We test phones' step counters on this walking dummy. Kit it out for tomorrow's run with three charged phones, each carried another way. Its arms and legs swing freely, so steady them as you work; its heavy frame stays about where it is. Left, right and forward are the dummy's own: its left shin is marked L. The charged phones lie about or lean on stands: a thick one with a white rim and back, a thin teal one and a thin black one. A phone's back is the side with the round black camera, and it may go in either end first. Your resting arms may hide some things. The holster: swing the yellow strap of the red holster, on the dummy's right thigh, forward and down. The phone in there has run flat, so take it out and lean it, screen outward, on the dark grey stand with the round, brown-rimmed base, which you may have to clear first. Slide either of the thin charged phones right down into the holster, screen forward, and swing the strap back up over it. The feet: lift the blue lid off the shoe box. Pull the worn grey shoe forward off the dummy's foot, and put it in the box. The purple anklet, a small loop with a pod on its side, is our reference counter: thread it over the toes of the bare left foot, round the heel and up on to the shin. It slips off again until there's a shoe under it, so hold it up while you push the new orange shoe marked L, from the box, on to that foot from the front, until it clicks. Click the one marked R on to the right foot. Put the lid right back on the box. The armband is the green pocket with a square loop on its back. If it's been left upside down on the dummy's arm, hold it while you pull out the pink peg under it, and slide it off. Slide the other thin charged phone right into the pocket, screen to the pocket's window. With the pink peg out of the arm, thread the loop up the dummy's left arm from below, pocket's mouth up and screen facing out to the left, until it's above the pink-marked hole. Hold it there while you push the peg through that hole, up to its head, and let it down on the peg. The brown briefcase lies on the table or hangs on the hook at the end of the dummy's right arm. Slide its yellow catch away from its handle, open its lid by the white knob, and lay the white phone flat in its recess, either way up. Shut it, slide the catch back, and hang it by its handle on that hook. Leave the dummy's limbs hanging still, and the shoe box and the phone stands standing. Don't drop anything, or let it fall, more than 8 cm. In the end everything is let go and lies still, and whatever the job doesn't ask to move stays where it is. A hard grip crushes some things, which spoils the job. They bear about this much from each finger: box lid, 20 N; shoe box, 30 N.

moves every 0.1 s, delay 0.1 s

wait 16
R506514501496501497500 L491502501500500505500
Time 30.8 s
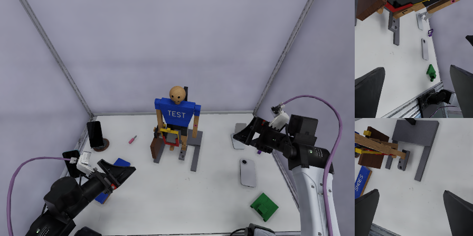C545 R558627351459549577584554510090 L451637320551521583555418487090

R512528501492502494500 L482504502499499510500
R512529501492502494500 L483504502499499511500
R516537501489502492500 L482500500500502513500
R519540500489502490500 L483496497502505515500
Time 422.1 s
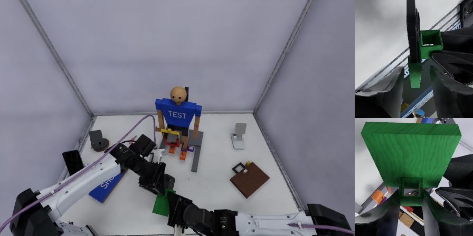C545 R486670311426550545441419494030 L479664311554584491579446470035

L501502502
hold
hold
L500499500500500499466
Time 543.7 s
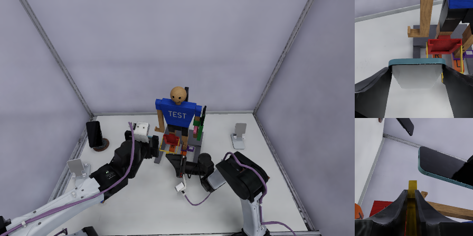C545 R479672356401504515491406467012 L467638356519522596598502480070

L534453507519499491490
L541453505519501491490
L537450506518501490490
L530448505517501488490
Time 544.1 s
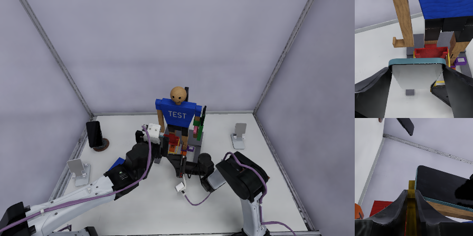C545 R479672356401504516491406468012 L476637358520514597597507479070

L522453503514501487490
L510454503512499487490
L505454511511498486490
L504455516510498487490
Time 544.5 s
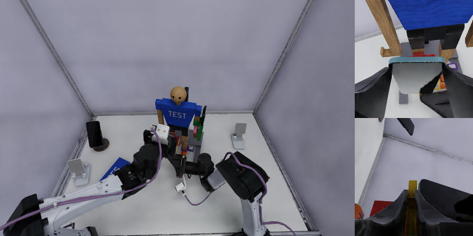C545 R479672356401504516491406468012 L483636358524510597597508475070

L505458520509498488490
L500462516508498489490
L499463514508498490490
L500463512508499490490
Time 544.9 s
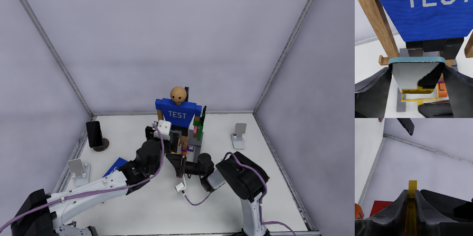C545 R479672356401504516491406468012 L485635363523508597597507477070

L501463513508499490490
L501463514508499490490
L500463514508499490490
L500462513508499490490
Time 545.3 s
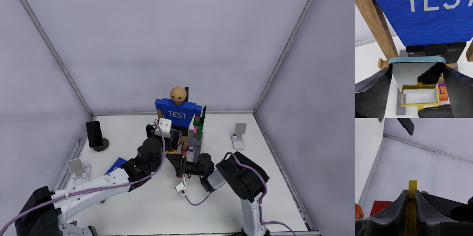C545 R479672356401504516491406468012 L485635365523508597597506477070

L500462511508499490490
L499462508508499490490
L499462505508499490490
L498462505508499490490
